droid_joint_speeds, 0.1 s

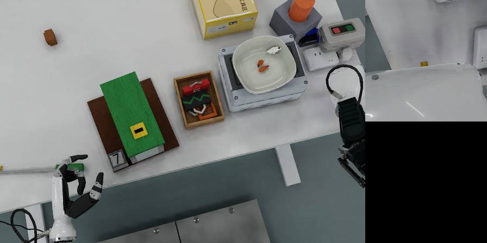R joints 59 -30 -48 48 -65 -24 -23, 434 -497 53, 5 -10 -99, 98 -19 7, 11, tips -26 129 157, -33 165 176, -33 125 126, -53 131 115, -72 137 105. L joints 5 9 -55 -77 68 24 -29, 389 124 157, 44 -85 27, 89 46 0, 43, tips 29 111 194, 30 190 204, 39 130 153, 60 135 147, 81 139 140. Camera 155 -14 1118, 28 -7 -96, -25 -97 0

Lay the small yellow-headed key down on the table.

[-0.12, 0.13, 0.00, -0.27, 0.01, 0.09, 0.02, 1.00, 0.000, 0.000, 0.000, 0.000, 0.000, 0.000, 0.000, 0.000, 0.000, 0.000, 0.000, 0.000, 0.000, 0.000, 0.000, 0.00, 0.00, 0.00, 0.00, 0.00, 0.00, 0.00, 0.56, 0.000, 0.000, 0.000, 0.000, 0.000, 0.000, 0.000, 0.000, 0.000, 0.000, 0.000, 0.000, 0.000, 0.000, 0.000]
